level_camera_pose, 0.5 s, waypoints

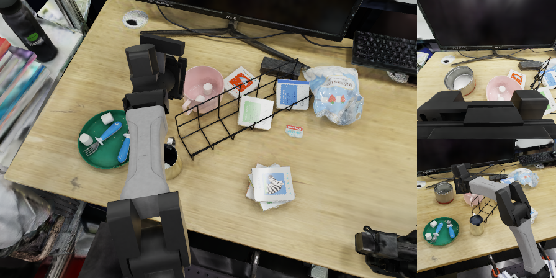R -88 623 447, 24 53 81, 96 -1 -28, 36. Camera 753, 0 91 41, 100 0 0
R478656362524553581596499472036

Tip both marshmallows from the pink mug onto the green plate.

R482665376524555580596498472036
